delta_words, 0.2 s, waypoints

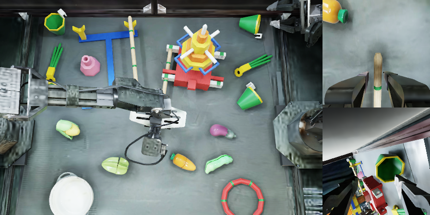R 358 829 526, -88 45 13, 40 87 -30, 58. L -1 870 183, 2 100 -5, -99 3 14, 22. Camera 908, 0 97 26, 100 0 0

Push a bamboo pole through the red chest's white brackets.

R right 0 tipaway 0 close 1 L down 1 near 2 tipaway 0 open 2
